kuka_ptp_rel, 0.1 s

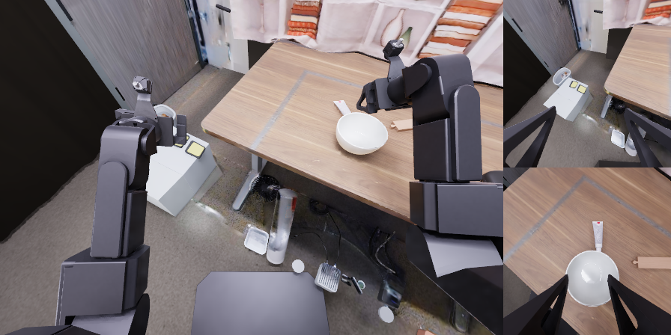R joints -27 18 0 -94 -23 8 89, 631 -278 154, 53 10 -84, 19 -98 0, 60. L joints 8 -10 1 111 4 -2 -61, 582 255 144, 84 6 -54, -2 -99 -13, 99. Torso joints 20. Base. Camera 215 22 518, 52 2 -85, 1 -100 -1

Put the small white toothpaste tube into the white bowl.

R: PTP_REL {A1 -2.14, A2 0.00, A3 0.97, A4 4.23, A5 -0.07, A6 0.69, A7 -0.70}
R: GRIP(61.7)
